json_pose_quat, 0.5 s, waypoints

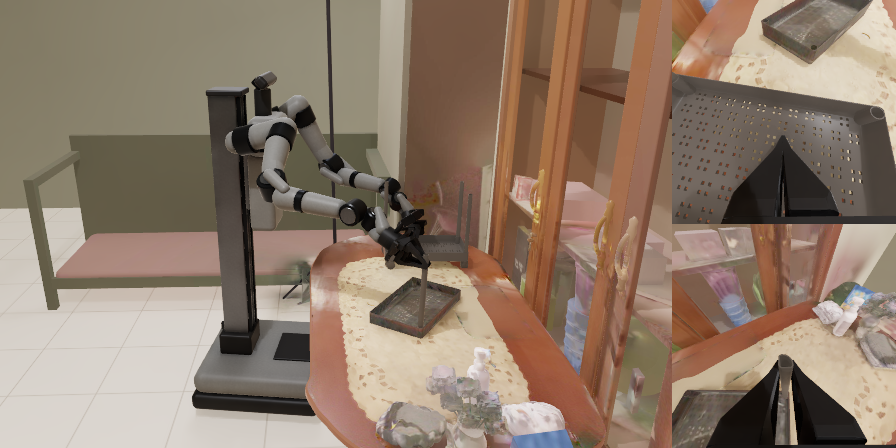R 587 -637 217, 81 -39 -43, -44 -90 0, 13. L 581 -132 57, 20 -71 -67, -96 -28 0, 0. Base. Camera 502 -2062 842, -10 93 -34, 99 10 0
{"right": {"position": [0.587, -0.637, 0.217], "rotation": [0.118, 0.822, -0.191, 0.523], "gripper": 0.013}, "left": {"position": [0.581, -0.132, 0.057], "rotation": [0.244, 0.730, -0.550, 0.323], "gripper": 0.000}, "base": [0.000, 0.000, 0.000]}

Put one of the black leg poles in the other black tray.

{"right": {"position": [0.584, -0.637, 0.207], "rotation": [0.119, 0.823, -0.191, 0.521], "gripper": 0.000}}
